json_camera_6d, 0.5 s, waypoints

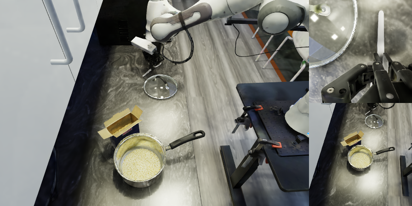R -14 -188 1104, -8 73 68, -76 -49 43, 11. Camera 739, 0 -65 -76
{"arm": {"position": [-0.014, -0.188, 1.104], "rotation": [-0.650, 0.479, -0.590, -0.756, -0.491, 0.434], "gripper": 0.011}}

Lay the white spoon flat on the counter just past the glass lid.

{"arm": {"position": [-0.015, -0.186, 1.107], "rotation": [-0.649, 0.478, -0.591, -0.756, -0.494, 0.430], "gripper": 0.022}}
